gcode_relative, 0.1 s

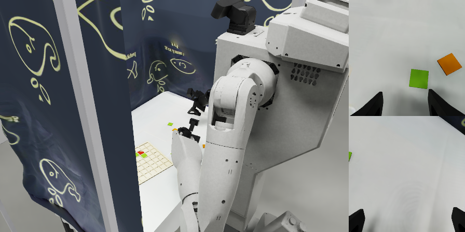R 440 -258 93, 77 -2 -63, 30 -86 40, 89. L 295 -36 50, 22 -68 -70, -97 -22 -9, 47. Camera -275 892 949, 48 -67 -56, -81 -59 0

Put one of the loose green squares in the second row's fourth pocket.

T2 G91 G1 X-3.2 Y-4.5 Z-5.5 A0.5 B0.5 C-1.6 S47.6
